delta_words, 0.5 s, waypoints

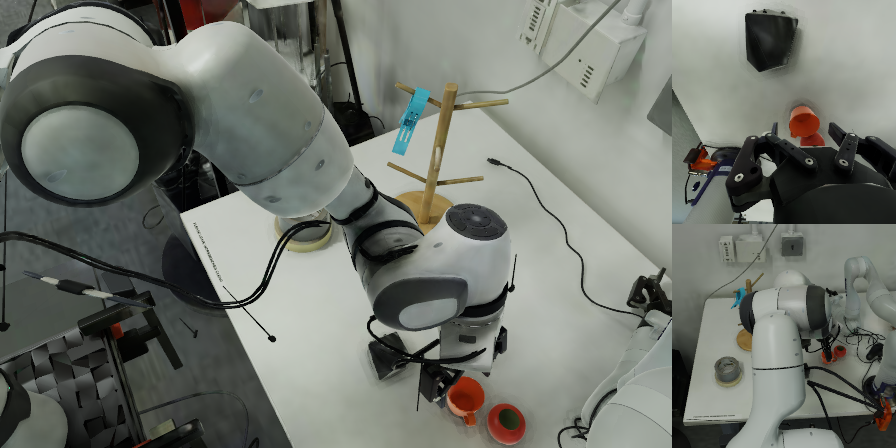R 195 808 316, 11 98 -19, 84 1 54, 87. Camera 865, 0 78 62, 100 0 0

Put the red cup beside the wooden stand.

R right 13 down 30 near 7 tipnear 1 ccw 2 tipright 1 close 1
